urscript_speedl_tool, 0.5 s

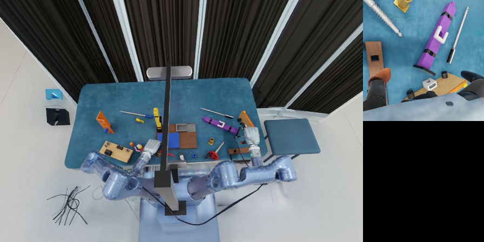R 366 1091 497, -30 84 45, -5 -48 88, 102, tips -1 74 136, -7 164 134, -13 79 74, -29 85 66, -47 88 59. L -145 1207 421, 48 87 -12, 29 -2 96, 15, tips -3 104 109, 14 121 132, 23 76 91, 36 82 76, 55 87 71. Camera 1265, -1 88 48, 100 1 0

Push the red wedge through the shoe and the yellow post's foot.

speedl(in_tool([0.000, 0.000, 0.000, 0.00, 0.00, 0.00]), a=5) # right
rq_move(0) # right
set_thumb([0.000, 0.000, 0.000]) # right
set_index([0.000, 0.000, 0.000]) # right
set_middle([0.000, 0.000, 0.000]) # right
set_ring([0.000, 0.000, 0.000]) # right
set_little([0.000, 0.000, 0.000]) # right
speedl(in_tool([0.069, 0.061, -0.118, -0.03, -0.01, -0.10]), a=5) # left
rq_move(255) # left
set_thumb([0.000, 0.000, 0.000]) # left
set_index([0.000, 0.000, 0.000]) # left
set_middle([0.000, 0.000, 0.000]) # left
set_ring([0.000, 0.000, 0.000]) # left
set_little([0.000, 0.000, 0.000]) # left
